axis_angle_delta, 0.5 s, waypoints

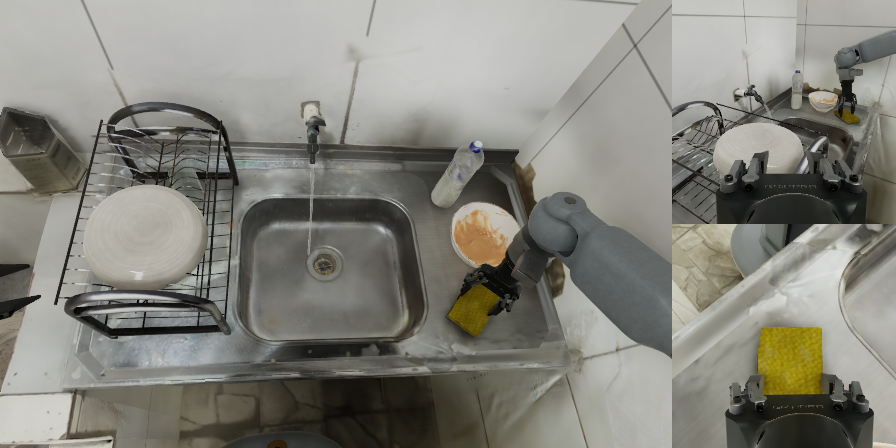R 387 -430 14, -19 16 -97, 64 77 0, 65. L 345 317 321, 45 -81 -37, -87 -48 1, 46. Camera 147 -1 864, 46 -14 -88, -6 -99 12

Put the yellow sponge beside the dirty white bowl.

right position: 0.0 0.0 -0.1; rotation: -0.10 0.02 -1.00 0.4; gripper: 9.5
left position: 0.0 0.0 0.0; gripper: 4.8
